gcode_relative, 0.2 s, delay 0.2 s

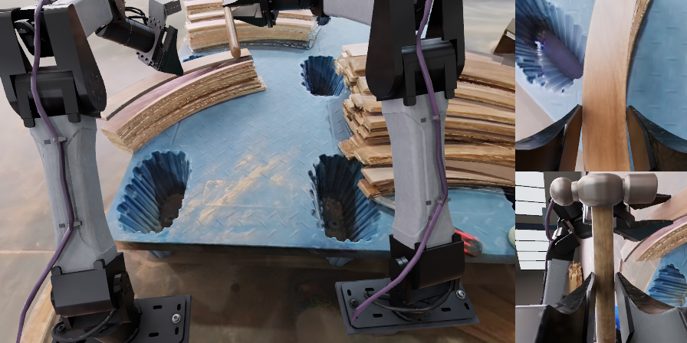R 529 23 415, 33 93 -13, 13 -18 -97, 20. L 570 180 269, 49 -61 -63, -78 -63 1, 46. Camera -137 12 666, 65 -3 -76, -7 -100 -2

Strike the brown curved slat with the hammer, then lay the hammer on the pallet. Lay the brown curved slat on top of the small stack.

T1 G91 G1 X-20.0 Y-0.1 Z-6.7 A-3.7 B-2.4 C2.8 S0.0
T2 G91 G1 X0.6 Y-1.1 Z-2.0 A-0.6 B-0.7 C-0.4 S0.0
